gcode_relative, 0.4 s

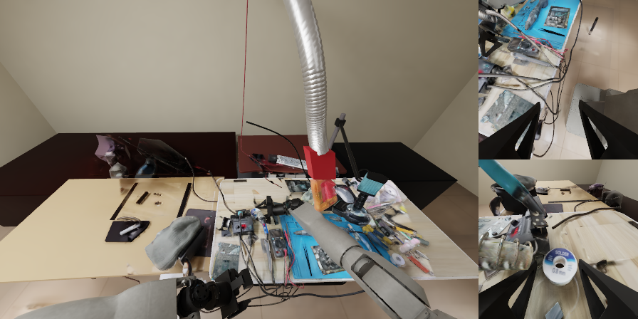R 657 -57 32, 11 91 -40, 99 -12 0, 69. L 302 38 123, 22 -66 -72, -95 -31 -1, 63. Base. Camera 152 63 814, 78 -2 -63, -2 -100 1

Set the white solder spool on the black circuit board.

T1 G91 G1 X3.0 Y14.9 Z0.5 A0.3 B-0.1 C1.8 S15.7
T2 G91 G1 X0.0 Y0.0 Z0.0 A0.0 B0.0 C0.0 S64.7
